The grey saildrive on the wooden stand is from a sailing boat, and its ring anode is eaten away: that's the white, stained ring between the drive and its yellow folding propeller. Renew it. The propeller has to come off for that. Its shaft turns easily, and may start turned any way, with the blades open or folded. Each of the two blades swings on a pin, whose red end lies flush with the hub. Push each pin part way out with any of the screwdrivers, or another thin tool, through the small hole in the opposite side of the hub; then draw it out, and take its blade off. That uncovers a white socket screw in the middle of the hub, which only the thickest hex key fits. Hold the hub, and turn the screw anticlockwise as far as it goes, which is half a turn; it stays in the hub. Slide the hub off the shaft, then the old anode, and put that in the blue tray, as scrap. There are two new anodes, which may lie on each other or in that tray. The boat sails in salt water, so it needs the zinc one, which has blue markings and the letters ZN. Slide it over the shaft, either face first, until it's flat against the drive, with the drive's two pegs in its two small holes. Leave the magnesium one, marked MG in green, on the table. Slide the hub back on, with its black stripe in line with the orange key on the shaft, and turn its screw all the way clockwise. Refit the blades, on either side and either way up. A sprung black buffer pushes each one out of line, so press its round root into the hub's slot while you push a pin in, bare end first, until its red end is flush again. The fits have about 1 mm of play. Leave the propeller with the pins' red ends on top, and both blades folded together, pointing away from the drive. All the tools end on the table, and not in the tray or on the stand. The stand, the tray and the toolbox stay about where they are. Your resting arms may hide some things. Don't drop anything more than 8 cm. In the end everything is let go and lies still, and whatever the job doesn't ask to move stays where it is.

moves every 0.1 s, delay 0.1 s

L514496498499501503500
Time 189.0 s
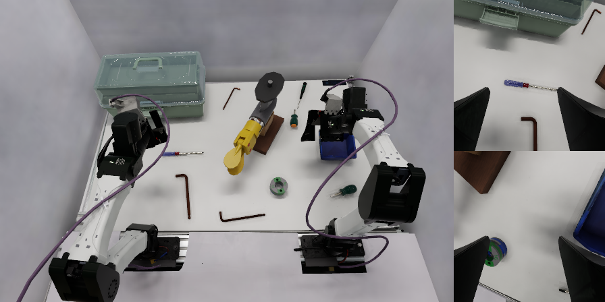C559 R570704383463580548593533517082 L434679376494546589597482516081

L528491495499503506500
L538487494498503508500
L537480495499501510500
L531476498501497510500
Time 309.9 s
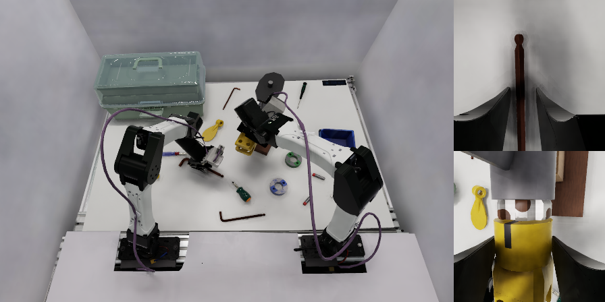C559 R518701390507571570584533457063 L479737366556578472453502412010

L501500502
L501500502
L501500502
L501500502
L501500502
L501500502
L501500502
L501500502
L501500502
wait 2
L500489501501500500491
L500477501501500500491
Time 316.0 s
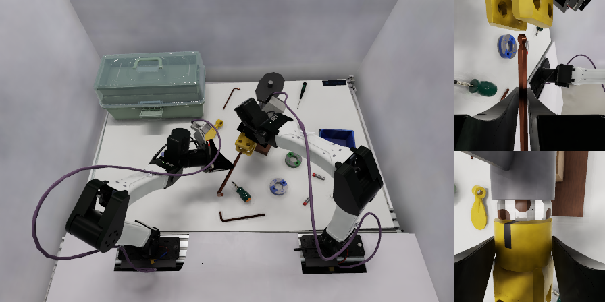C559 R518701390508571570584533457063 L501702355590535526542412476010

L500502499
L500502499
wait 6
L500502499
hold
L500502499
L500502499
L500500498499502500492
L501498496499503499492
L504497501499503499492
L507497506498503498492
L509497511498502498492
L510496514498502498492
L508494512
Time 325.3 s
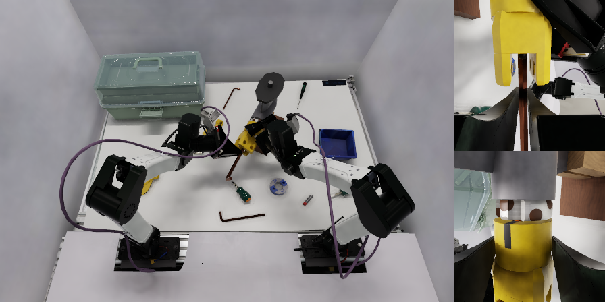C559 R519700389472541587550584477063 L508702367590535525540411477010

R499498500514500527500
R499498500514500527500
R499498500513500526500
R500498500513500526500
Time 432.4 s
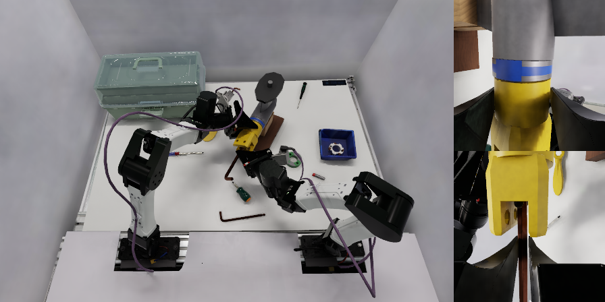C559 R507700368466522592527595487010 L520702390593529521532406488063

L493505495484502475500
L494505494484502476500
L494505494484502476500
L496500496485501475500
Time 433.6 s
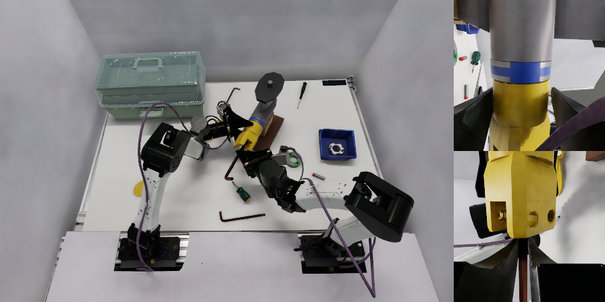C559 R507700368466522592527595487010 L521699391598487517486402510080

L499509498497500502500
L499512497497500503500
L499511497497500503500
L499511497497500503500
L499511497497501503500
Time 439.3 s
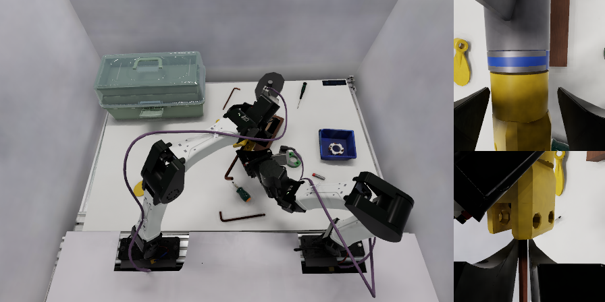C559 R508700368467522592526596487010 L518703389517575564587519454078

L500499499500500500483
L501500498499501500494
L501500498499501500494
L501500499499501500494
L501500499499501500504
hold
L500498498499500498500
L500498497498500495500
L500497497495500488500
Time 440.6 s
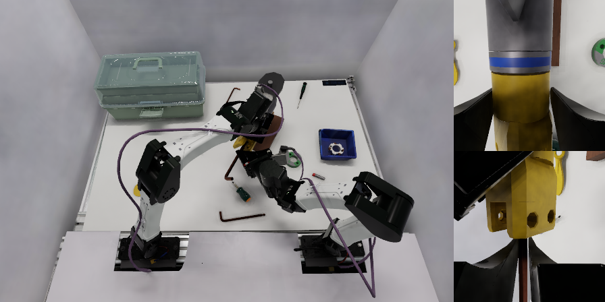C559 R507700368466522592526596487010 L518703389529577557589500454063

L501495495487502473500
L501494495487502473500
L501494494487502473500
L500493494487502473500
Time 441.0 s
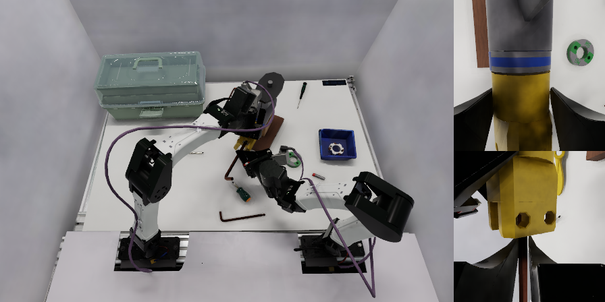C559 R507700368466522592526596487010 L518703389548574547585473456063

L500493494487502473500
L499495494486502473500
L499498494486502474500
L498501494485502474500
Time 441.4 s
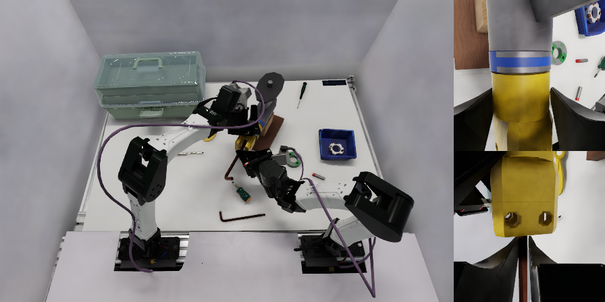C559 R507700368466522592526596487010 L519703389565565538575447461063

L498504494485502475500
L497504494485502475500
L496503493485502475500
L496503493485502475500
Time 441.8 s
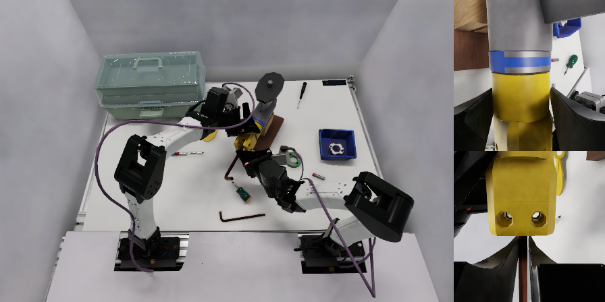C559 R507700368466522592526596487010 L519703388580552531560426469063

L495503493484503474500
L495503492483504474500
L494502492484504473500
L494502491484504474500
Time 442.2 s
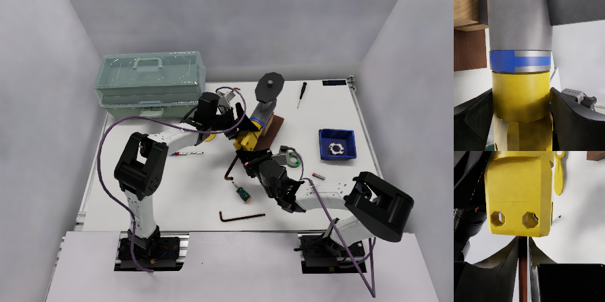C559 R507700368466522592526596487010 L520702388589538527543412479063

L494502491484504474500
L495502490484505474500
L495502489484505474500
L496498494486503473500
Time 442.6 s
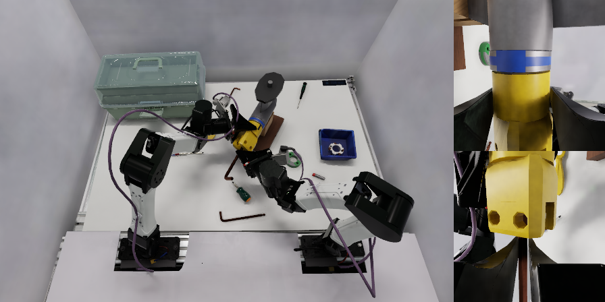C559 R507700368466522592526596487010 L520702388596515522517402493063

L496494498488501473500
L497495499492500481500
L497496500496499489500
L497497500499498495500
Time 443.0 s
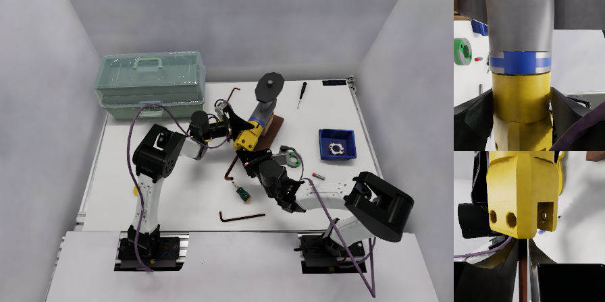C559 R507700368466522592526596487010 L520701388598498519497400503063

L497497500500498497500
L497498500500498497519
L497498500500498497519
L497498500501498498516
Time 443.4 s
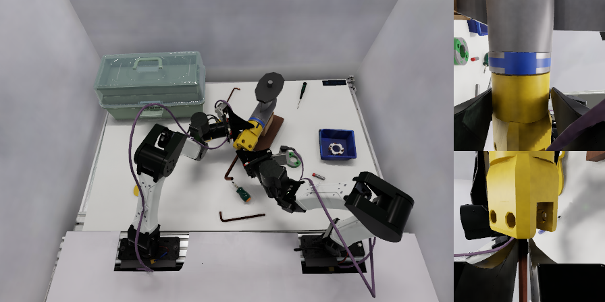C559 R507700368466522592526596487010 L520700388598496519495400504080

L498502499
L498506499
L498506499
L499506499
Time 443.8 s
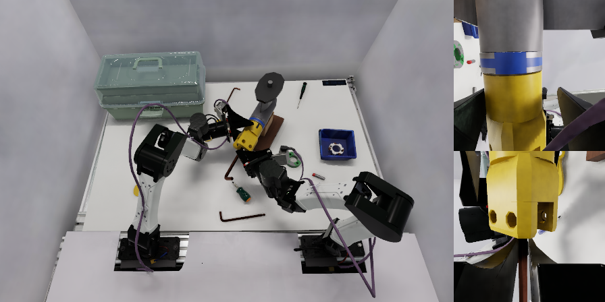C559 R507700368466522592526596487010 L520699388598494520494400502081

L499505499
L500504499
L501495499503502500500
L502487500506503500500
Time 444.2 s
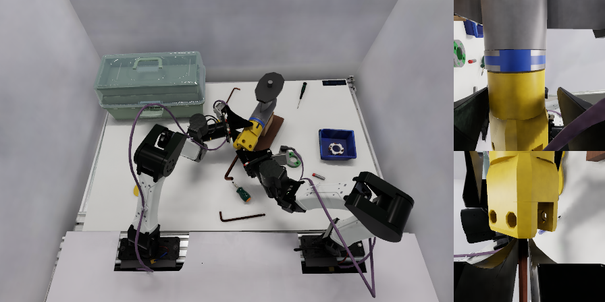C559 R507700368466522592526596487010 L520700388598495521494400503081

L501488500509503507500
L500489501513503514500
L503485503516501519500
L506474505520500521500
L508473501521501523500
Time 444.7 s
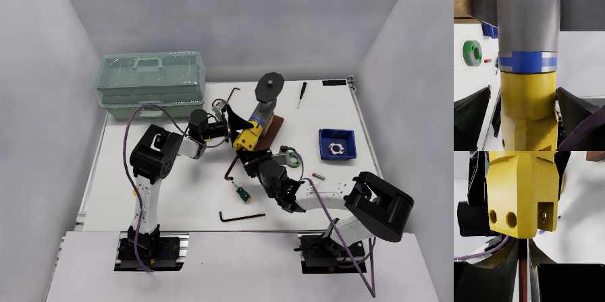C559 R507700368466522592526596487010 L519702389598506521507400497081

L508482497519501525500
L507491493516501526500
L507490491517502526500
L505489492516502527500
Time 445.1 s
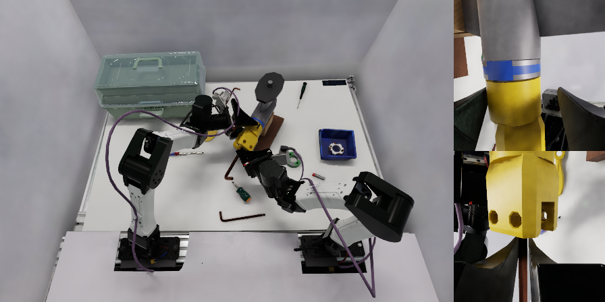C559 R508700368467522592526596487010 L520699390593527525532407480081

L502488493516501527500
L500487494516501526500
L498486493516501526500
L497489493516501526500
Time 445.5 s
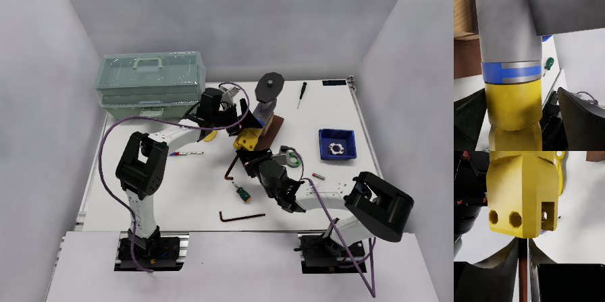C559 R508700368467522592526596487010 L521701390584546529554422469081

L497491494515501527500
L495492494511501519500
L494491495507500512500
L493492496503500505500
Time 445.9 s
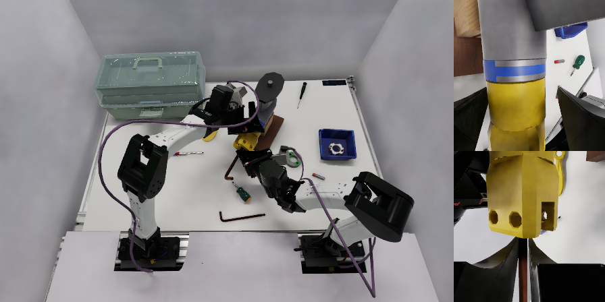C559 R508700368467522592526596487010 L521704389572560534569438462081

L494490497501500502500
L496490497
L496491497500500500500
L497491497
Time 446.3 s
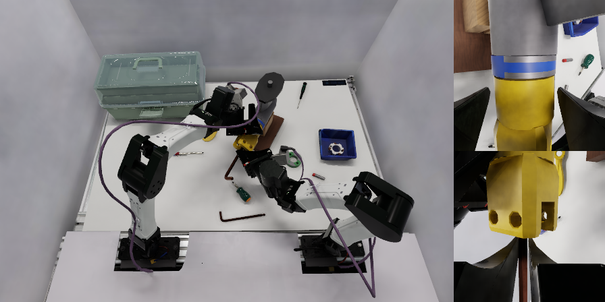C559 R508700368467522592526596487010 L519705390570562535571440463081

L498490496
L498490495
L499490495
L499490494
L499490494
L499490495
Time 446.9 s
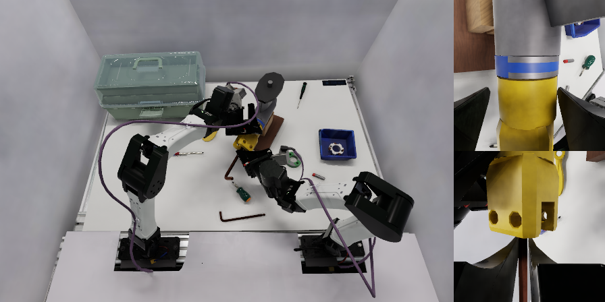C559 R508700368467522592526596487010 L519705390570563535572440464081

L499489496
L500489497
L501492498
L501496499
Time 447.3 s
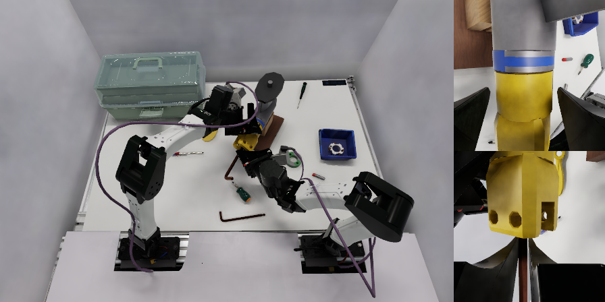C559 R508700368467522592526596487010 L518702389570562535571440463081

hold
L502501499
L501502499
hold
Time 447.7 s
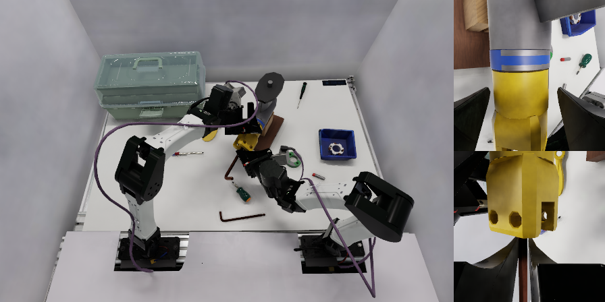C559 R508700368467522592526596487010 L519702389570562535571440463081

hold
hold
hold
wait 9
L501500501500500499476
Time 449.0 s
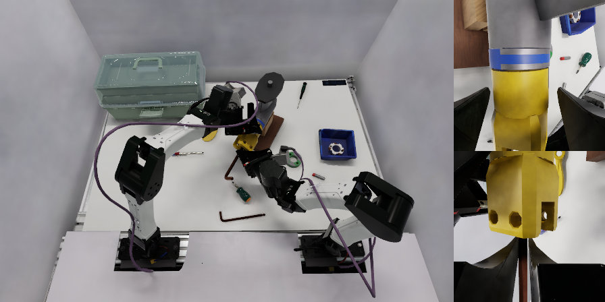C559 R508700368467522592526596487010 L519702388571562534571440463081

L501500501500500499476
L501500501500500500483
hold
hold
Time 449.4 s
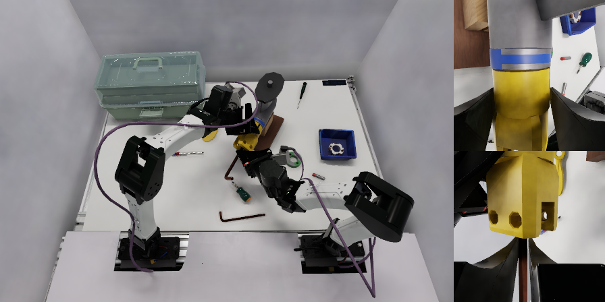C559 R508700368467522592526596487010 L518702388571562534571440463062

hold
L501499501500500499506
hold
L500502501499500498500
L500504500497500497500
L499504500494500491500
L499503499491500485500
L499508499487500481500
L498512499485500480500
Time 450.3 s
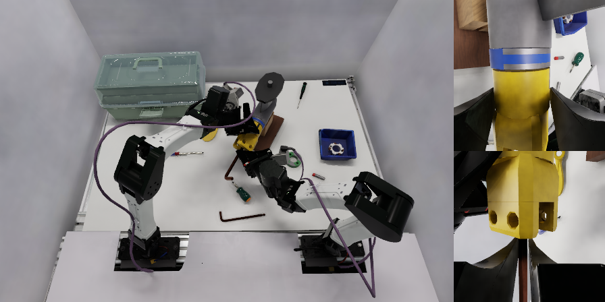C559 R507700368466522592526596487010 L519702388578555531563431465062

L498512499484500480500
L498512498483500479500
L497512498483500479500
L497511498483500479500
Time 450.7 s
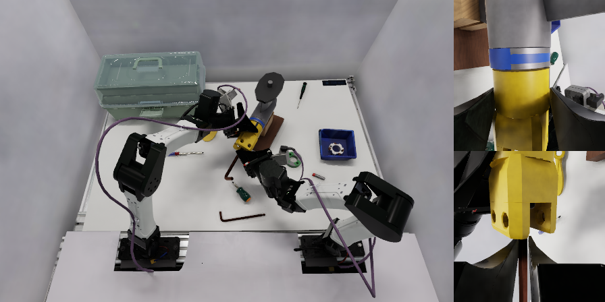C559 R507700368466522592526596487010 L519702388588540525546415474062

L496511498483500480500
L496511497483500480500
L496511496483501480500
L497511495482501480500
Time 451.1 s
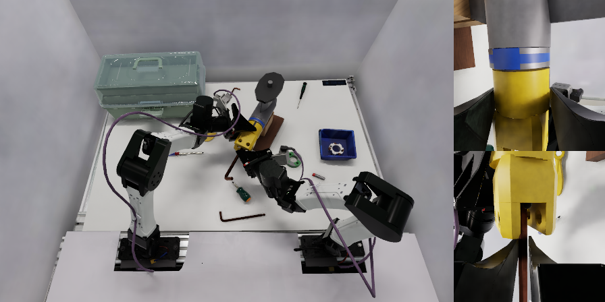C559 R507700368466522592527595487010 L519702388595523521527405483062

L498504499487500485500
L500497502493499491500
L499498503495498497500
L499499503496498499500
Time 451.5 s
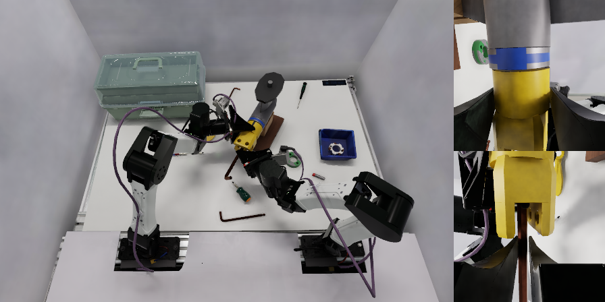C559 R507700368467522592527595487011 L519702388597513519516402489062

L499499502496498499500
L499499502496498499500
L499499503496498499500
L499499503496498499500
L499499502497498499500
L499499502497498499500
L499499502
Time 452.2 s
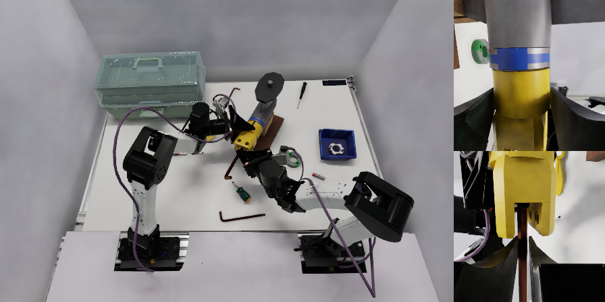C559 R507700368466522592526596487011 L519702388597513520515402491062

L500499502
hold
hold
hold
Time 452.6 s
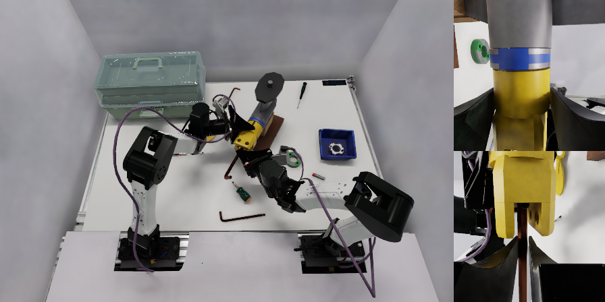C559 R507700368466522592525596487011 L519702388597513520515401492062

L501499500503500505500
L502499499506500511500
L502500499509500517500
L502500499512500522500
L501500499511500518500
L500500500510500514500
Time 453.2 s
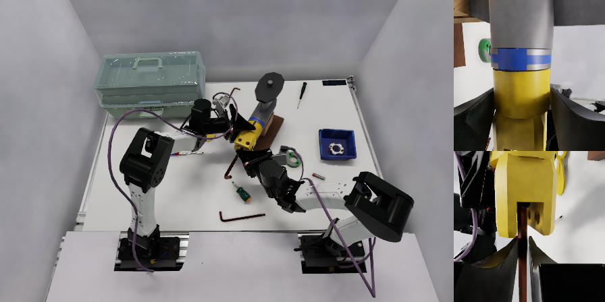C559 R507699368466521592525596487011 L519702388595524521527404489062

R501502496499500499491 L500499500508501509500
R501502493499501500491 L501499500507501507500
R497502484 L501499499506501506500
R494502477 L501499499506501505500
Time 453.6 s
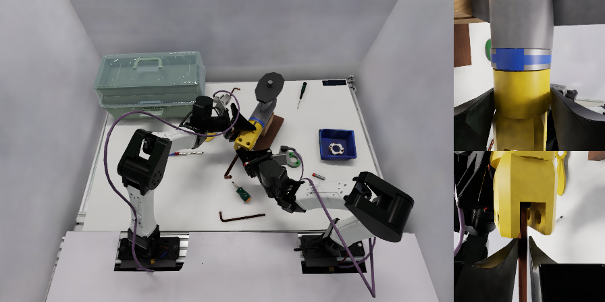C559 R507699368467521592525596487011 L519702388594527521530405487062

R490501471 L500499500506501505500
R488500469 L501499500505501504500
R497504470498501497491 L501499500504501502500
R508511474497501493491 L500499500503500501500
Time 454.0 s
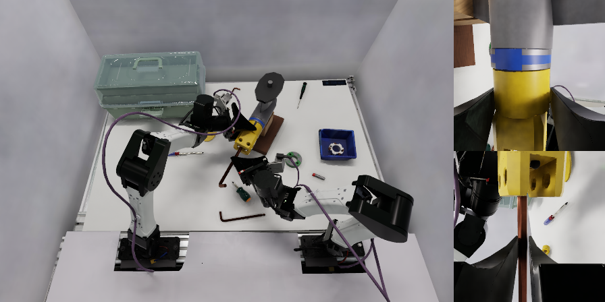C559 R502698358465519592523597489011 L519702388593530522534407484062

R527513480495501490491 L497506499500500500500
R543518485494501487491 L493513498496500499500
R550529486492501483491 L491517497494500499500
R552539490490500478491 L492517496492500496500
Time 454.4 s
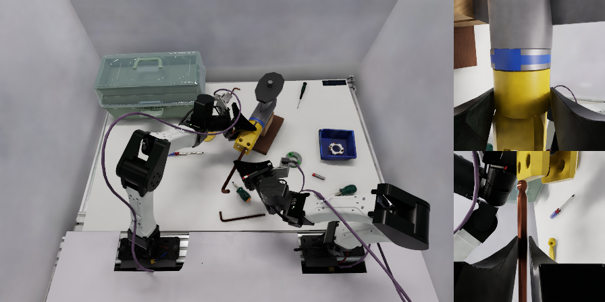C559 R509691353465517592521597490011 L519702388593530522534408483062

R552545494488499474491 L492517495491501494500
R554550495487497471491 L492517496490500492500
R539549492488495474491 L492516496490501493500
R537552491486493473491 L493516495489502492500
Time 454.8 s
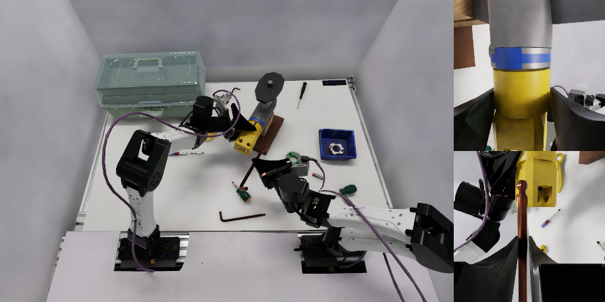C559 R522691355470521593527595487011 L519702388593527523531406484062

R537554493485492471491 L493516495489502491500
R546554496484493470491 L493516494488503489500
R535548493485493475491 L493516494490503491500
R532548492484491474491 L495510497493502494500
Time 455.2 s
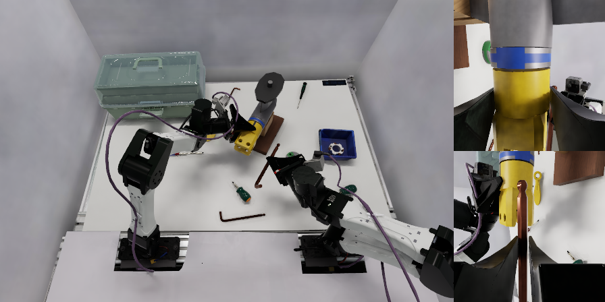C559 R536694359477529593542589482011 L519702388595520522523403488062

R532549494482490473491 L498504499497502497500
R538545498482490473491 L500498502499501498500
R540537502483490474491 L499499502
R534529503483488476491 L499499502
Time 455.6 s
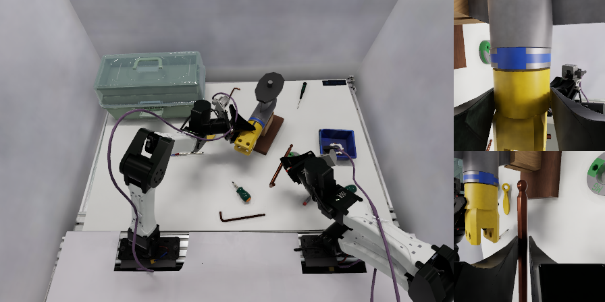C559 R548702363485543589559576473011 L519702388596520522523403489062

R529525504484487478491 L499499501499501497500
R527526506483487479491 L499499501499501497500
R527529508482487478491 L499499501499501497500
R524528507483488480491
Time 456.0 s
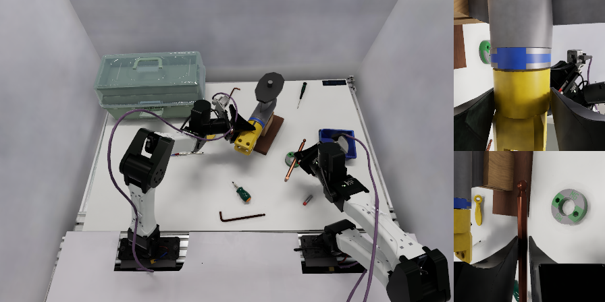C559 R560706370492553584573560469011 L519702388596520522523403489062

R524522512484489481491 L499499502
R523521515485489481491
R522520515485490482491
R522521517485491482491
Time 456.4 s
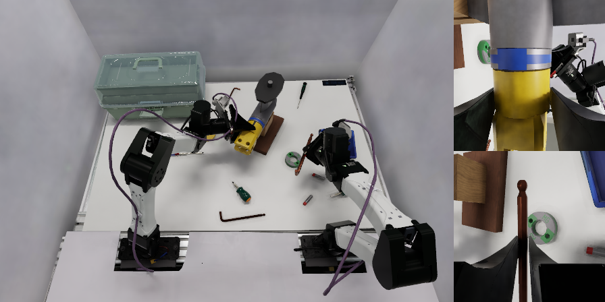C559 R568709378499561579584543467011 L519702388596518521521403490062

R521521519485492482491
R521520520485493483491
R521521522484494482491
R522521523484495481491
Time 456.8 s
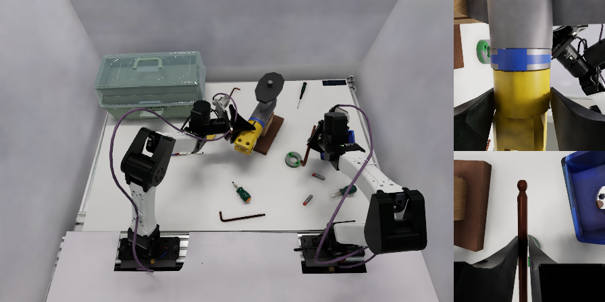C559 R574711389505566575591527470011 L519702388596518521520403490062

R522520523484496481491
R520521524484496481491
R519522524484497481491
R517522524483497481491
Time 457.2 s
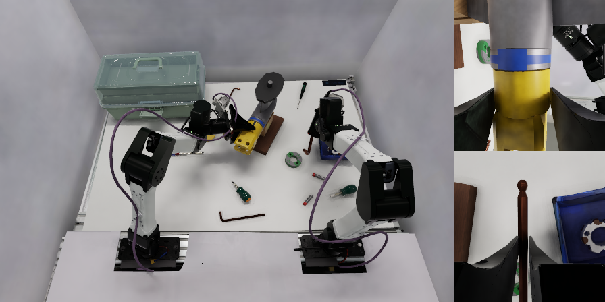C559 R578713403515568572595510471011 L519702388596518521520403490062

R513522525483498481491
R509522525483498482491
R506521525483498482491
R500524523483497484491
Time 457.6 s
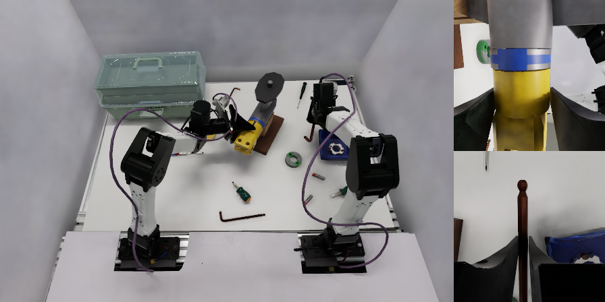C559 R582715418526568569595493471011 L519702388596518521520403490062

R496526522482497485491
R496526513483498487491
R496533505484499489491
R497540497484499490491
